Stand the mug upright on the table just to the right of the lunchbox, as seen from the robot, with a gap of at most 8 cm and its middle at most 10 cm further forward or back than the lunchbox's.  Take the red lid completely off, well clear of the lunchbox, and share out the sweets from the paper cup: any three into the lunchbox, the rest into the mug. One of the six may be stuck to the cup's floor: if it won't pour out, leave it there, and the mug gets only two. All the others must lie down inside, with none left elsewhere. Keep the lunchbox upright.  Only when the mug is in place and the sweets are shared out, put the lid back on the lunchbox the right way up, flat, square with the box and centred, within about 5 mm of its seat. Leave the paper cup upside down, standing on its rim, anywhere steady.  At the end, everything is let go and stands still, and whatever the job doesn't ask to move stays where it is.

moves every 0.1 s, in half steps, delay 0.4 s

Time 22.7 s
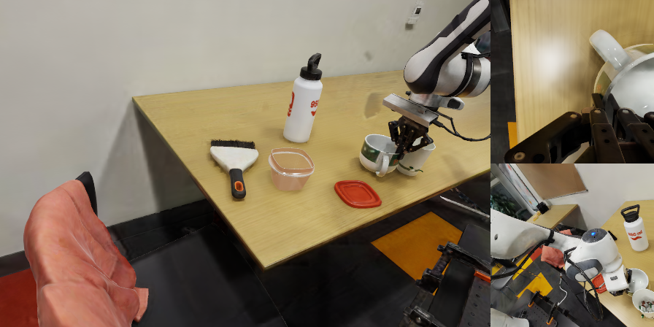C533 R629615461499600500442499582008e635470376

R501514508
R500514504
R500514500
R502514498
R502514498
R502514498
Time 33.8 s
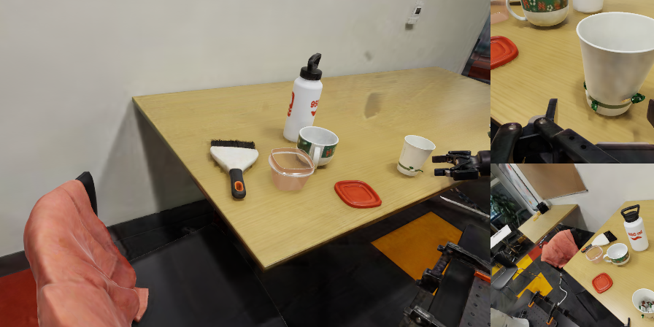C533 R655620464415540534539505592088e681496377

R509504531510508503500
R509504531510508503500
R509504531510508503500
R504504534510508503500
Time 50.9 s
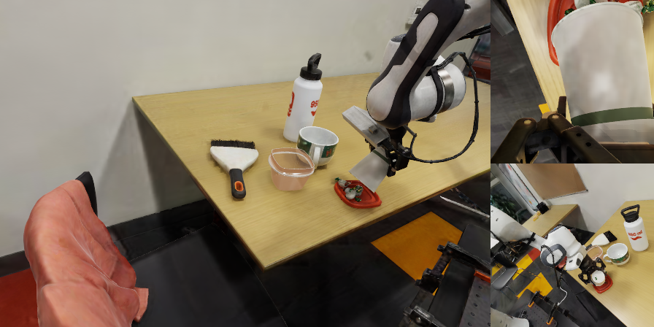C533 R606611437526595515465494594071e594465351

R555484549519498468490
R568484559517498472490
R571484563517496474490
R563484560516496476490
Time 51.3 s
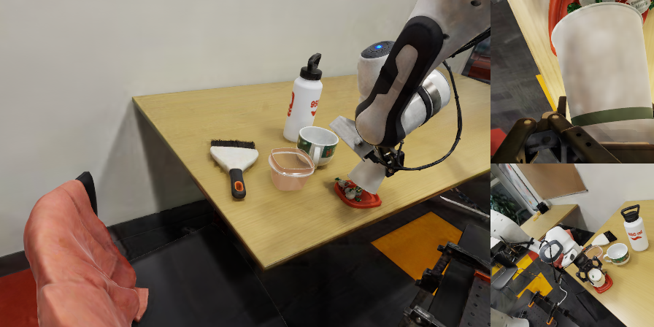C533 R606610436543587524464492593071e580472341

R565488564518494476490
R565490568517494474490
R561490566518492476490
R557498564518492478490
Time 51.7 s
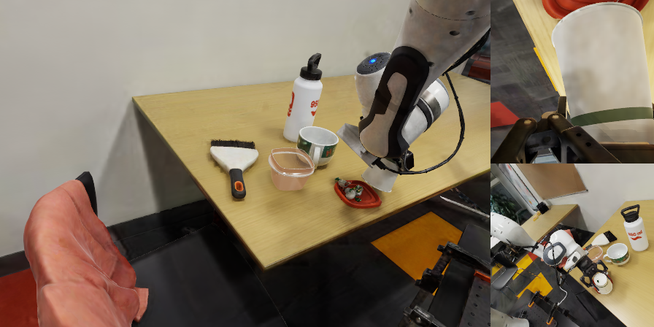C533 R618610442554579527464493593071e573481340

R549504561516492480490
R540508556514492484490
R527504551513492487490
R517508545511492491490
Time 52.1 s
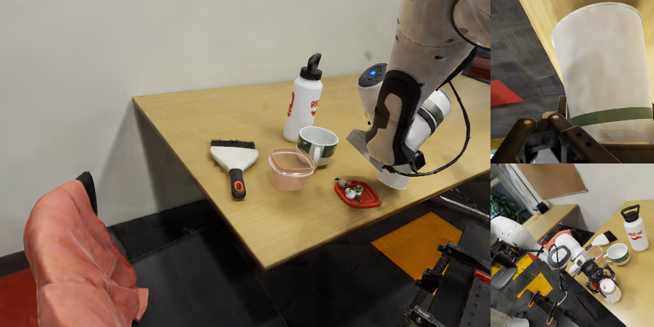C533 R629610447563571530464493593071e569490342

R506510540510492495490
R500512534510492497490
R495514531508492497490
R493516527508492499490
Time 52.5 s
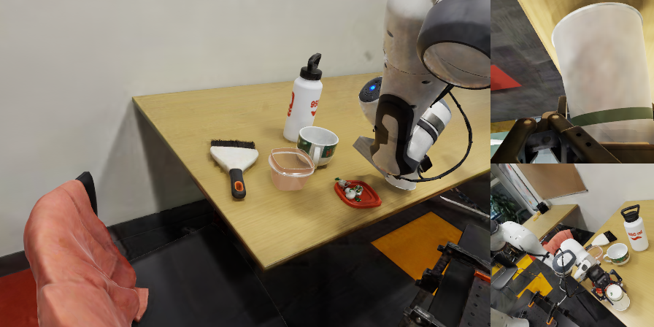C533 R637612452569565532463493593071e567499345

R491518525508492499490
R491518525506492501490
R491514525506492501490
R488510523506492501490
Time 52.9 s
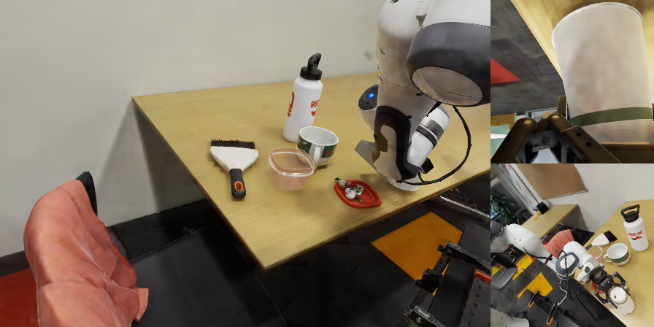C533 R640614454571562534462492592071e566504346

R484504522506494503490
R482502520506494503517
R482502520504492504517
R482502520504492504517
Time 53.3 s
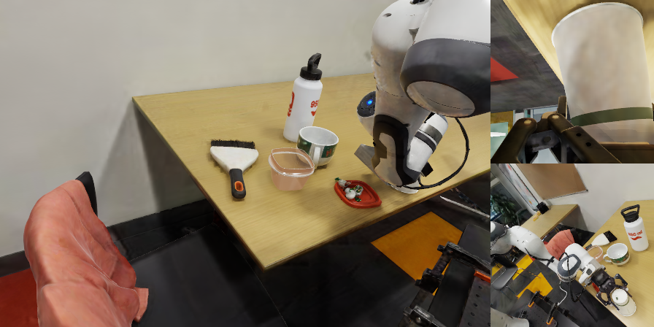C533 R641617455571561535462492592071e566507347

R482502520504492504511
R482500520504494504500
R482500518504494504500
R485500514504494502500
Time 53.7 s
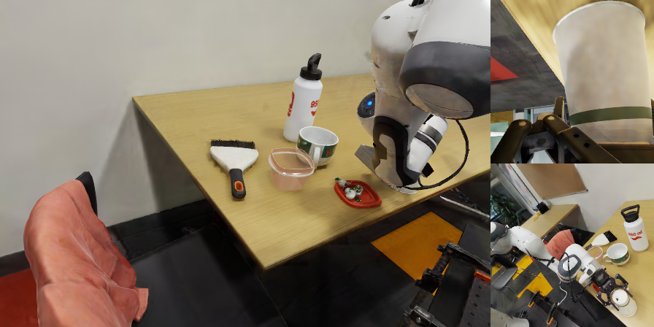C533 R642617455572561535462492592081e566507347

R487500511504494502500
R489500511504496502500
R489500509
R489500509
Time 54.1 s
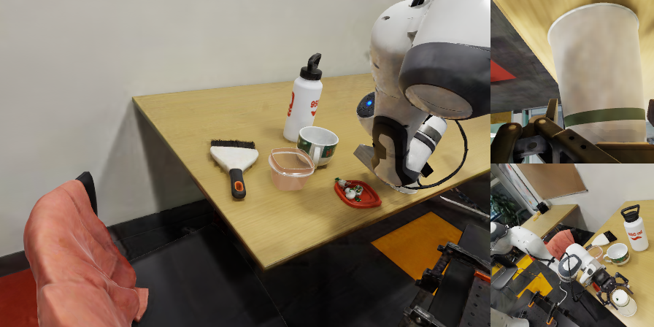C533 R641617456571561536461491592088e566508347

R489500509
R489500509
R489498509
R491498507
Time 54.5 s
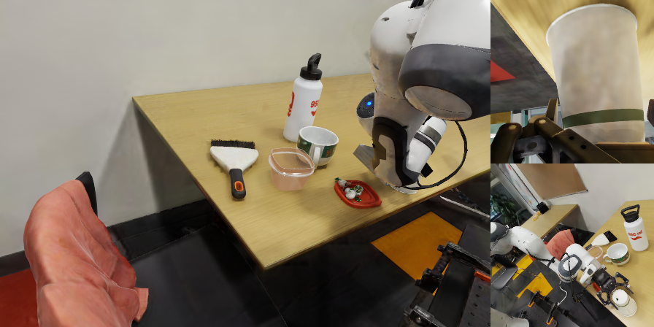C533 R641617456571561536461491592088e566508347

R494498505
R496498504
R496498504
hold
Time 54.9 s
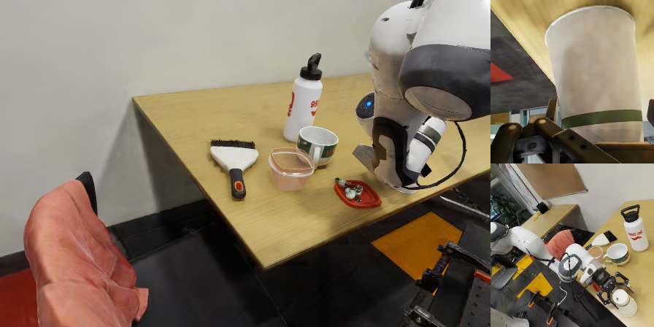C533 R640617457570561537460490591088e566508347

hold
hold
hold
hold
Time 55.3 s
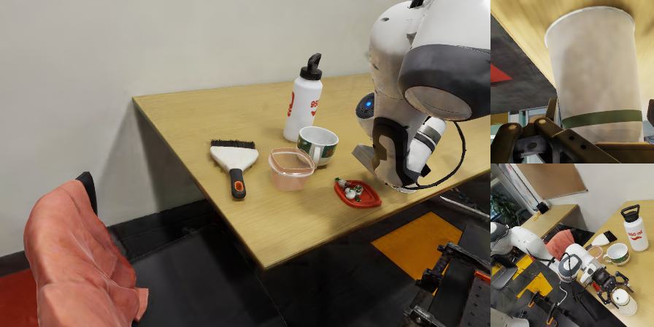C533 R640617457570561538460490591088e566508347

hold
R483468490489498511500
R466436479478498520500
R449412469467496532500
R441400454458496539500
R436428442454492543460
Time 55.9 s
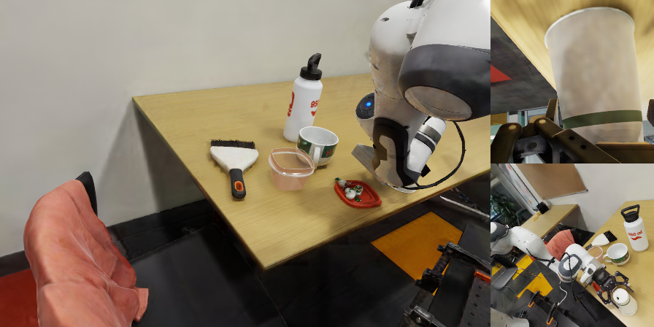C533 R639617457570561538459489591088e566506348

R431460435454486545460
R427498431456480543460
R423524432458474543466
R421534434460472540475
